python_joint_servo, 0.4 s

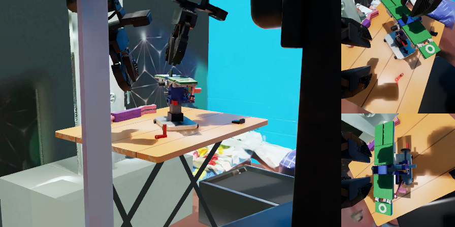R joints -93 -23 96 -103 69 -65 26, 374 32 206, 11 25 -96, -94 35 -1, 34. L joints -77 70 -101 -111 -8 -13 -46, 375 182 150, 6 -44 -90, -61 69 -38, 44. Camera -696 858 311, 78 -60 -20, -61 -79 0
right.servo_j([-1.630, -0.407, 1.674, -1.794, 1.211, -1.128, 0.449])
right.gripper.move(0.034)
left.servo_j([-1.351, 1.220, -1.770, -1.940, -0.137, -0.223, -0.809])
left.gripper.move(0.044)

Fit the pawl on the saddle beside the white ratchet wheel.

right.servo_j([-1.630, -0.407, 1.672, -1.795, 1.211, -1.129, 0.449])
right.gripper.move(0.035)
left.servo_j([-1.334, 1.310, -1.815, -2.121, -0.472, -0.216, -0.737])
left.gripper.move(0.045)
